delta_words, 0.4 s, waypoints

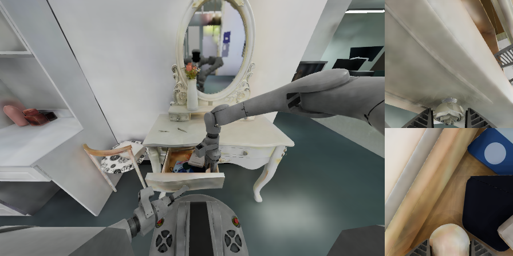R 100 581 420, 0 99 -14, -49 12 86, 37. L -46 576 302, 65 36 67, 50 -87 -1, 32. Base. Camera 478, 0 55 84, 100 1 0

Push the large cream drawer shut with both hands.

R left 10 up 80 away 10 tipaway 0 close 4 L tipnear 1 tipright 1 close 4 B500500501
